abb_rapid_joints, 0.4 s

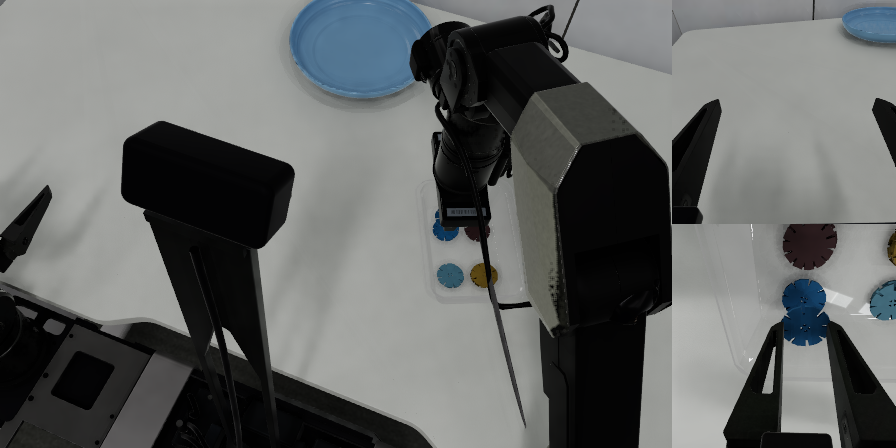R joints 36 127 -107 69 0 103, 303 -108 43, 0 1 -100, -92 -40 -1, 28. L joints 0 1 -1 0 -2 3, 123 325 116, 100 -3 -3, -3 -100 -6, 97. Camera -92 -132 690, 45 18 -87, 37 -93 0
T_ROB_R: MoveAbsJ [36.1,126.7,-107.2,68.8,0.4,102.9], vmax, fine, tool0;
T_ROB_R: g_MoveTo 28.2;
T_ROB_L: MoveAbsJ [-0.2,0.9,-1.3,0.5,-2.0,3.0], vmax, fine, tool0;
T_ROB_L: g_MoveTo 97.0;

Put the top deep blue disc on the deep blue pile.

T_ROB_R: MoveAbsJ [36.3,126.7,-103.4,65.2,-0.1,103.0], vmax, fine, tool0;
T_ROB_R: g_MoveTo 26.5;
